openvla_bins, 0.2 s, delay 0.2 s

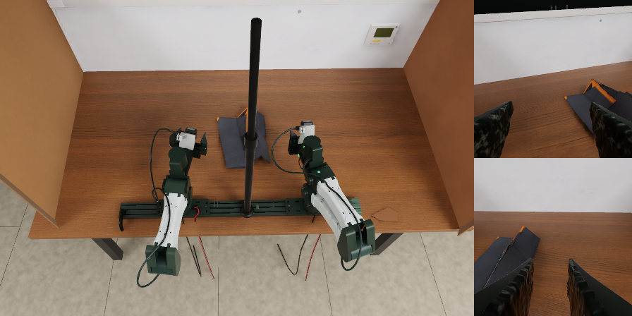R 231 -98 1335, -16 -67 73, 99 -9 13, 43. L -170 -95 1316, 17 -81 56, 98 20 -1, 93. Camera 1240, 0 -54 -84

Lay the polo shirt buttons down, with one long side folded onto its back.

108 120 133 101 129 127 61 128 128 128 128 128 128 255
